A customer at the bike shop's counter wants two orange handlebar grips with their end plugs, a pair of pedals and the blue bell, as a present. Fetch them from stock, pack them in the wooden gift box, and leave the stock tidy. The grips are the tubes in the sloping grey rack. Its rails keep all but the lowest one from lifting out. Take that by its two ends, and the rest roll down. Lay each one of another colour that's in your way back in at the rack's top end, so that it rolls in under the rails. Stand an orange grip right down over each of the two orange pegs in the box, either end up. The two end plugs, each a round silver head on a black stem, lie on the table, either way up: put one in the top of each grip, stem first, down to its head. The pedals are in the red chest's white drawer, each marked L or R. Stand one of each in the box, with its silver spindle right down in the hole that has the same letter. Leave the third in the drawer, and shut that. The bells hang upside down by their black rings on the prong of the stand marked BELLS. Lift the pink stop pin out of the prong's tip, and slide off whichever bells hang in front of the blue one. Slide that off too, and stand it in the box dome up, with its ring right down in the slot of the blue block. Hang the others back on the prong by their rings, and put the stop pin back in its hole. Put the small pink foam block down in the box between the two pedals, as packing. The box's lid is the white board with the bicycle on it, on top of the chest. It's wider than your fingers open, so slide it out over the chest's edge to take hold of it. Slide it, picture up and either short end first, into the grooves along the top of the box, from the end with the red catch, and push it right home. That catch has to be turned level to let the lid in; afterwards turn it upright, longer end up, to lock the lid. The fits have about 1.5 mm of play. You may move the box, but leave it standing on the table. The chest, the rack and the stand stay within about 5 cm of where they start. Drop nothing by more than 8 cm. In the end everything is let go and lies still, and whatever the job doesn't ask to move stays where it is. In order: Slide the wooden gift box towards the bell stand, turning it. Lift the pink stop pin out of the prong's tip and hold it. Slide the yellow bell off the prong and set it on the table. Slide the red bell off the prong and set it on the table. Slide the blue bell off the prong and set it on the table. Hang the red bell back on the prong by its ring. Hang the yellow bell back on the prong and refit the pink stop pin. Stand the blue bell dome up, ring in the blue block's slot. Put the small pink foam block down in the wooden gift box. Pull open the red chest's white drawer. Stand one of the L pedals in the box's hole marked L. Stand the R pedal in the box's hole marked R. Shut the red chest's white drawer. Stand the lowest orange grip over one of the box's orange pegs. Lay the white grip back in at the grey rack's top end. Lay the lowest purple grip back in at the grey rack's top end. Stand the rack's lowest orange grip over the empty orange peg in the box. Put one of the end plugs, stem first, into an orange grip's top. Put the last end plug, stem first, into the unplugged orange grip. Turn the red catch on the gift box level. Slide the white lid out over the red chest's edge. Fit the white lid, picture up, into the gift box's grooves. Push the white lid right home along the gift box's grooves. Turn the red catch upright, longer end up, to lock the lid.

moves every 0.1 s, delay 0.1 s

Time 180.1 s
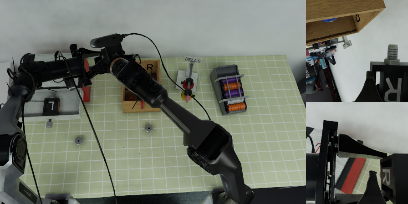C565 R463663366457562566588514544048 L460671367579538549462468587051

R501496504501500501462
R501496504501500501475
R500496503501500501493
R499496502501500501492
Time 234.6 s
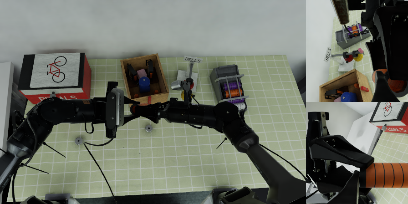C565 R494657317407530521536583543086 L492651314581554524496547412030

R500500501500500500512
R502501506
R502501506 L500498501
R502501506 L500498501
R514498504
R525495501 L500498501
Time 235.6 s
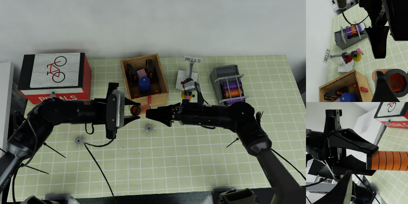C565 R502653313406528517533584544100 L492651314581554524494547412030

R529528528500510486500 L492493506496497501490
R531535534500511483500 L490490508495497502490
R534538538500512482500 L499495516492496503490
R537539540500513482500 L508501524489495504490
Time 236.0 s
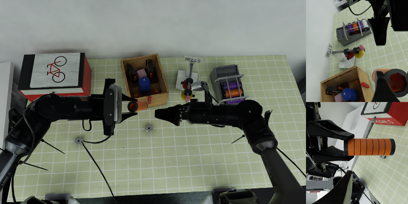C565 R510659316410539518543580542100 L490649316579556525497545411030

R539539541500514482500 L514506531487494505490
R530529533501511486500 L510505520490496503490
R532528531501511486500 L511507519491496503490
R537530532501511485500 L514508521490495504490
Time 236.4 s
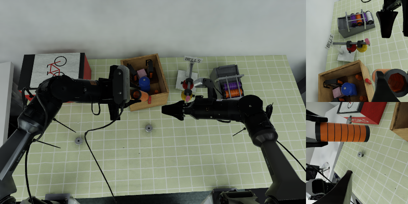C565 R517667322418552522556573538100 L492651326575562524502534406030

R543534535501512483500 L517510528489493505490
R535527530502511486500 L512508519492495504490
R537526529502510486500 L511511519492494503490
R541527529502510485500 L513512521491493504490
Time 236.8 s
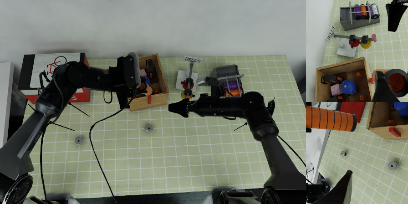C565 R525675327425562525566566535100 L496655335570567523507525403030

R547531531501511482500 L517515527490491504490
R538525526502510486500 L512512518492494503490
R540524525502509486500 L511514517493493503490
R545525525502509485500 L512515519493492504490
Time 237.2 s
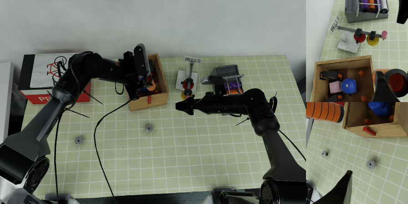C565 R532681331434570527575559532100 L500660343566571523515517403030

R551529527502509482500 L515518525492490504490
R542523523502508486500 L511514517494493503490
R543522522502508486500 L510516516494492503490
R547522521502508485500 L511518517494491504490
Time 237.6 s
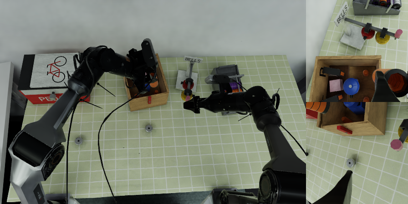C565 R542687334444578528582549528100 L504667352561576523524510404030

R554525522502509482500 L514521521493489504490
R544520520503508486500 L510516514494492503490
R546519519502507486500 L507517510495494503490
R549520518502507485500 L506517508496495503490
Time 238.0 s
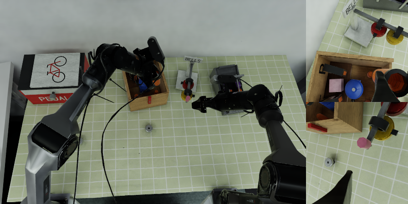C565 R551693337454584528588540525100 L507675358555580524534505406030

R556523518502507482500 L507520510497494503490
R546518516503506486500 L506514506497496502490
R547517516503506486500 L504514503498498502490
R551517515502505485500 L503513501
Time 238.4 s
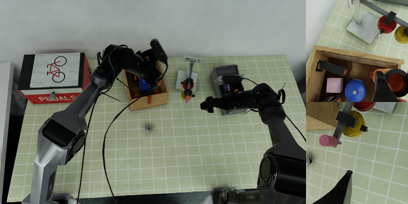C565 R562698339465589527593530522100 L509683361551583523539502408030

R557519515502505483500 L503515501499500501490
R559519514502505482500 L504518501499500501490
R555517512502504483500 L504518501499500502490
R550514512502504485500 L503516500
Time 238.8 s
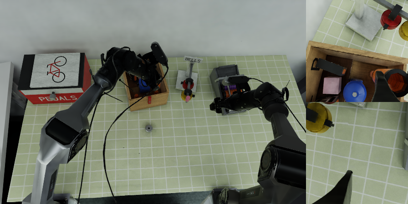C565 R573703340476594526596518521100 L509688362550584522540500408030

R541511511503504488500 L503510499
R536509511504503490500 L502506500500501500490
R533507510504503491500 L502503500
R532507510504503491500 L502502500
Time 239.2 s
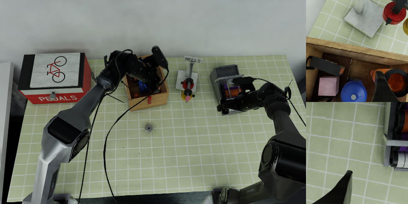C565 R581706341484596524597511520100 L509693362548585520540499408030

R530506510504502491500 L502500500
R529505510504502491500 L502500500500500500490
R526504510504502492500 L502500500
R525504510504502493500 L502498499
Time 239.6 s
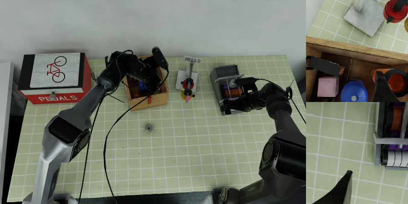C565 R584708341487596524598508520100 L509694362548585520540499408030

R526504510504503493500 L502496499
R526504509504503493500 L502494499
R524504509504502493500 L502494499
R521503509504502494500 L502494499
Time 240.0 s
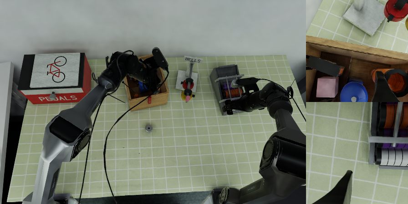C565 R587708341490597523598506520100 L509696362548586520540499408030

R519502510505502494500 L502494499
R518501510505503495500 L502494499
R518501510505503495500 L502494499
R518502509505502495500 L502495499
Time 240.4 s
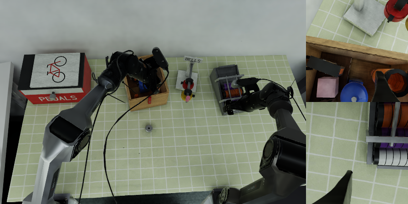C565 R588709341490597523598505520100 L509695362548585520540499408030

R518502509505502495500 L501496499
R518502509504502495500 L501496499
R517502509504502495500 L501497499
R517502509504502495500 L501498499
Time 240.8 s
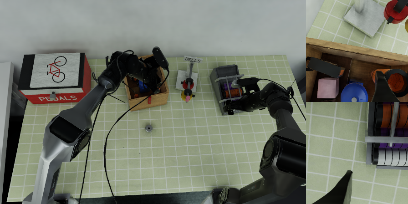C565 R588709341490597523598505520100 L510695362548585520540500408030

R517502509504502495500 L500498498
R517502509504502495500 L500499498
R517502509504502495500 L500499498
R516502508504502495500 L500499498
R516502508504502495500 L500499498
R514501508504502496500 L500499498
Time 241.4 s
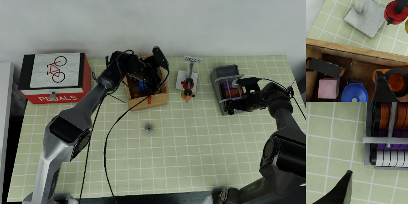C565 R588709342491597523598504520100 L510694362548585521540500408030

R513501507504502497500 L500499498
R512501507504502497500 L500499498
R512501507504502497500 L500499498
R511501506503502497500 L500499498
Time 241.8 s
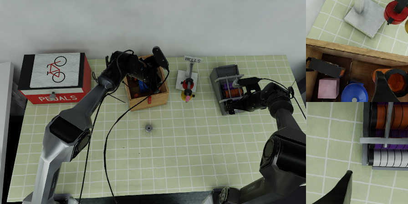C565 R589709342492597524598503519100 L510694362548585521540500408030

R511501506503502497500
R511501506503502497500
R511501506503501497500
R511501506503501497500
R511501506503501497500
R511501506503502497500 L500501500
R511501506503502497500 L500503501
R511501506503502497500 L501505501
R511501506503501497500 L501506501
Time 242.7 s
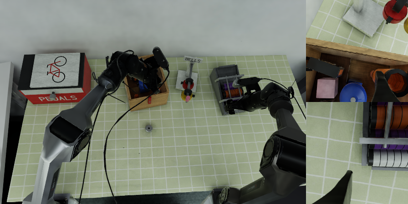C565 R589709342492597524598503519100 L510695362548585520539499408030

R511501506503501497500 L501505501
R509500505503501497500 L501503502
R508500505503501497500 L501503503
R507500505503501497500 L502504503
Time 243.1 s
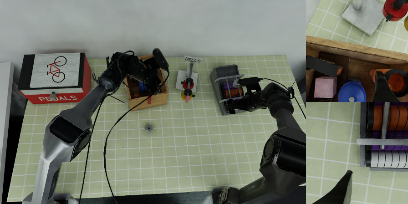C565 R590709342493597525598503519100 L509696361548586519540498408030

R507500504502501498500 L502506503
R506500504 L502507503
R506500503 L502508502
R506500503 L502510502
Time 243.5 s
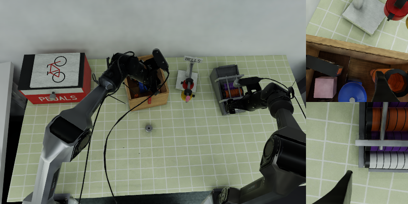C565 R590709343493596525598502519100 L509697361548586519540499408030

R506500503 L502510502
R506500503 L501510501
R506501503 L501511500
R506500503 L501512500
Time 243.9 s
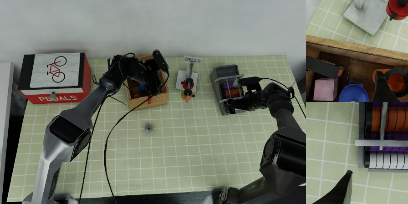C565 R591709343493596526598502518100 L510699362548585521540500408030

R504500503 L501512500
R503500502 L501512500
R503500502 L501512500
R503500502 L501513500
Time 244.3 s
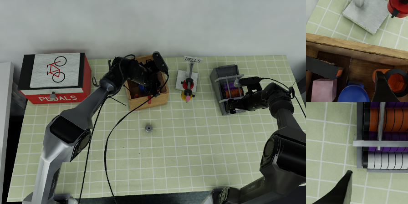C565 R591709343494596526598501518100 L510701362548585521540500408030

R503500502 L501514500
R503500502 L501514501
R503500502 L501515501
R502500501 L501515501
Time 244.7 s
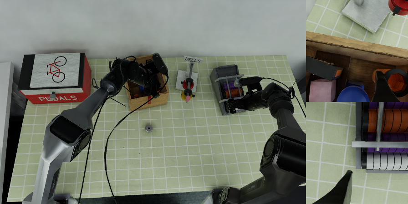C565 R591709343494596527598501518100 L510703362548585521540500408030

L501513501
L501510501
L501508501
L500507501
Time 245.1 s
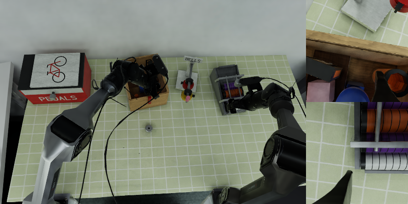C565 R592709343495596527598501518100 L510705362548585521540500408030

L500506500
L500503500
L500502501
hold
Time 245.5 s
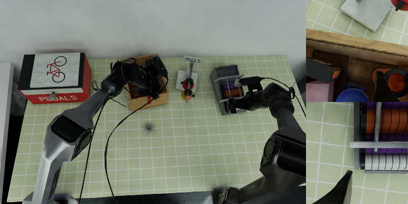C565 R592709343495596527598500518100 L510706362548585520539500408030

hold
R500507503 L500501500500500500514
R501514506 L500501500500500500506
R500518507
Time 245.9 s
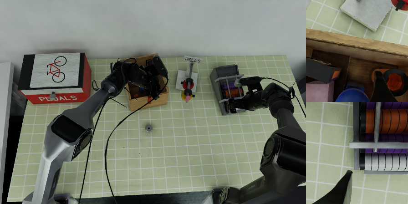C565 R592710344495596527598500518100 L510706362548585520539500408035

R499519507
R497518506
R495518505
R494516504 L500491500
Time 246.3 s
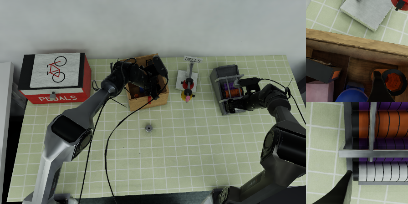C565 R594715346496596527599499517100 L510706362548585520539500408036

R494516503 L500481500
R494515502 L500471500
R494515501 L499465499
R495515501 L497470499
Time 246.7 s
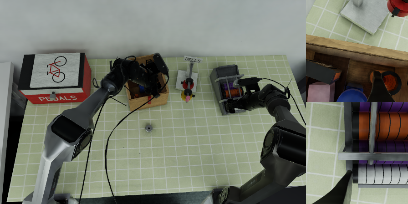C565 R594716347496596528598499518100 L511702362549585520539499408036

R495515501 L496476499
R495515501499500501474 L497484499
R495515501499500501474 L497489500
R497515500499500500485 L497492500
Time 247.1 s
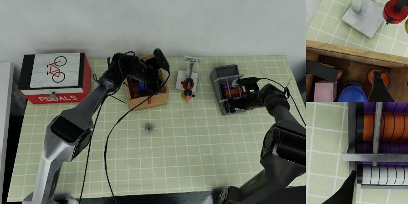C565 R593716347495596528598500519086 L511696362549585520539499408036

R499515500499501500492 L497493500
R498516497 L497494500
R496516495497500501500 L497494500
R496517494496500501500 L497494500
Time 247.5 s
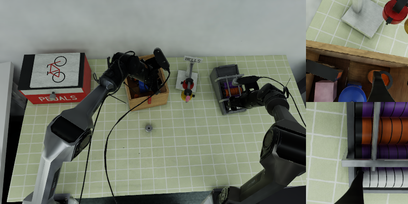C565 R593715349496595531598499518075 L511696362549585520539499408036

R496517493496500501500 L497494500
R497506490496499501500 L497494500
R497496486496499501500 L498495500
R497485483495499501500 L499496500
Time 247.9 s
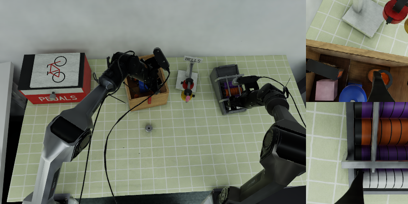C565 R593715349496595531598499517075 L510695362548585520539499408036

R497474481496499501500 L500497500
R495469498499500502500 L500498500
R492470517501500503500 L500498500
R491475526502500503500 L500498501
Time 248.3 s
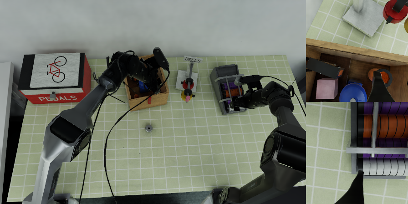C565 R593709347495596528598500518075 L510695362548585520539500408036

R488481532502499503500
R486487533501498504500
R485488536500498504500
R488492525499499503500
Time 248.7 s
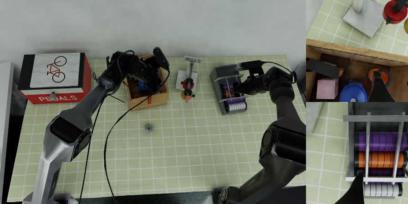C565 R592702357494594533598500518075 L510695362548585520539500408036

R487492525500499504500
R486491528500499504500
R486489532501498504500
R484491534501498505500
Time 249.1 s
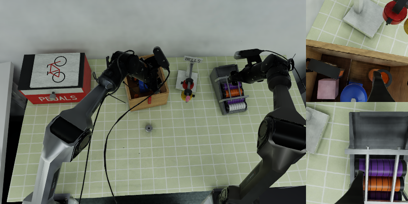C565 R590699370492593535598502519075 L510694362548585520539500408036

R484494535501498505500
R486506526500498506500
R487516516499498506500
R489523508498498506500
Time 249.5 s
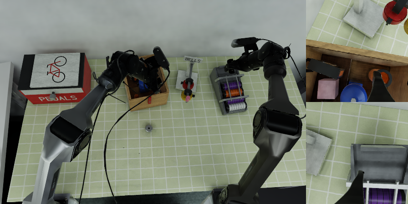C565 R587698381488592537598505520075 L510694362548585520539500408036

R490524507498498506500
R494518507500498504500
R498511507501498503500
R502504505
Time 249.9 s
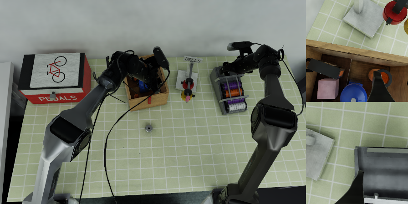C565 R585707382483593533597511521075 L510694362548585520539500408036

R505500504501500501500
R503498503501501498500
R500499502502502495500
R499500501502502493500
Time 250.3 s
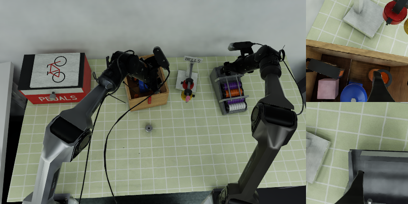C565 R587708384482592534597511521075 L510694362548585520539500408036

R497500500502502492500
R494498500501501494500
R494496500501501495500
R495495499501501497500
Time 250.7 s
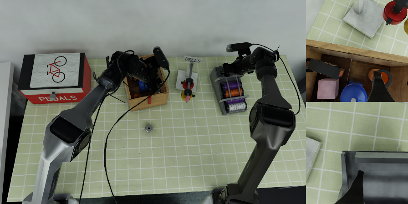C565 R588710384491593536598502519075 L510694362548585520539500408036

R496495499
R496495499501500499526
R495495499501499500526
R495495498501499500515
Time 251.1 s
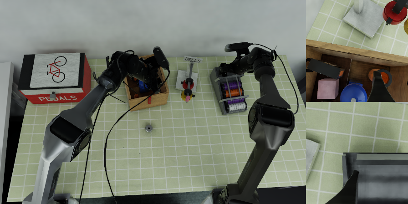C565 R588710384494593536598500518092 L510694362548585520539500408036

R494495498
R495495498
R495495499
R495495499
